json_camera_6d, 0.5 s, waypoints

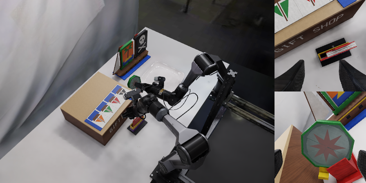R 26 -38 1360, -77 -36 52, 54 4 84, 99. L -14 101 1132, -25 26 93, 88 -33 33, 47. Camera 1158, 0 -61 -79
{"right": {"position": [0.026, -0.038, 1.360], "rotation": [0.322, -0.932, -0.165, 0.545, 0.040, 0.838], "gripper": 0.099}, "left": {"position": [-0.014, 0.101, 1.132], "rotation": [-0.396, -0.907, 0.142, 0.883, -0.334, 0.329], "gripper": 0.047}}

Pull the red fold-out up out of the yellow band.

{"right": {"position": [0.047, -0.017, 1.315], "rotation": [-0.035, -0.925, -0.379, 0.264, -0.374, 0.889], "gripper": 0.100}, "left": {"position": [-0.012, 0.099, 1.145], "rotation": [-0.820, -0.567, 0.079, 0.547, -0.735, 0.400], "gripper": 0.047}}
